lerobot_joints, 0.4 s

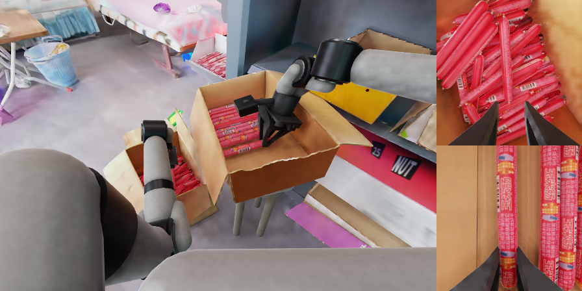R joints -60 48 -59 -117 4 40 -76, 446 -61 480, -15 26 -95, 97 23 -9, 15. L joints -3 -8 13 -96 -23 82 -20, 550 241 250, 32 -2 -95, 16 -98 8, 25. Torso joints 127. Base. Camera 64 58 864, 69 0 -72, -1 -100 0
{"right_j1.pos": -59.8, "right_j2.pos": 48.4, "right_j3.pos": -59.4, "right_j4.pos": -116.9, "right_j5.pos": 4.4, "right_j6.pos": 40.2, "right_j7.pos": -75.8, "right_grip.pos": 16, "left_j1.pos": -3.4, "left_j2.pos": -8.0, "left_j3.pos": 12.5, "left_j4.pos": -96.2, "left_j5.pos": -22.9, "left_j6.pos": 81.5, "left_j7.pos": -20.4, "left_grip.pos": 28, "t1.pos": 127.4, "forward.pos": 0.0, "left.pos": 0.0, "turn_left.pos": 0.0}

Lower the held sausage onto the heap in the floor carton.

{"right_j1.pos": -61.4, "right_j2.pos": 55.8, "right_j3.pos": -52.5, "right_j4.pos": -123.1, "right_j5.pos": 11.4, "right_j6.pos": 36.9, "right_j7.pos": -74.3, "right_grip.pos": 0, "left_j1.pos": 0.9, "left_j2.pos": 4.1, "left_j3.pos": 8.4, "left_j4.pos": -116.6, "left_j5.pos": -6.8, "left_j6.pos": 89.2, "left_j7.pos": -21.3, "left_grip.pos": 30, "t1.pos": 127.3, "forward.pos": 0.0, "left.pos": 0.0, "turn_left.pos": 0.0}
